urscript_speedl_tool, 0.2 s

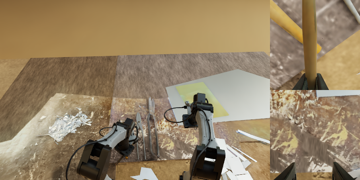R 301 807 603, -2 93 36, 100 0 5, 42. L -61 942 498, 0 100 0, 79 0 -61, 11. Camera 1016, 0 67 74, 100 0 0

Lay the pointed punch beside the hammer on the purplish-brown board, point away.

speedl(in_tool([0.000, 0.000, 0.000, 0.00, 0.00, 0.00]), a=5) # right
rq_move(146) # right
speedl(in_tool([0.017, -0.103, -0.004, -0.01, 0.00, -0.69]), a=5) # left
rq_move(255) # left
